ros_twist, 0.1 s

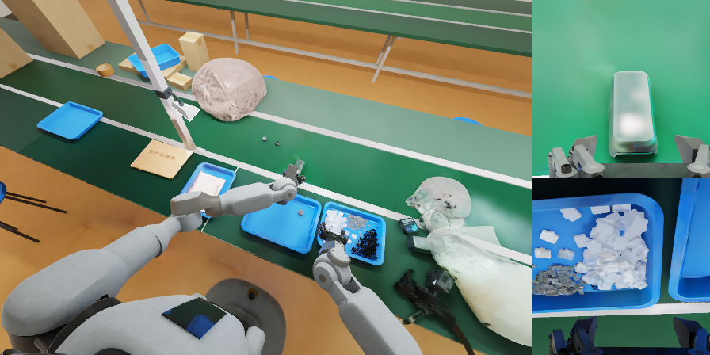R 495 -236 132, 71 0 -71, 1 100 0, 69. L 734 0 40, 74 2 -67, 3 -100 0, 73. Camera 171 -101 922, 46 23 -86, 42 -91 -2

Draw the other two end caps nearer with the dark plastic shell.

right_twist: {linear: {x: 0.000, y: 0.000, z: 0.000}, angular: {x: 0.00, y: 0.00, z: 0.00}}
right_gripper: {position: 0.070}
left_twist: {linear: {x: 0.018, y: -0.003, z: -0.040}, angular: {x: 0.00, y: 0.00, z: 0.00}}
left_gripper: {position: 0.072}
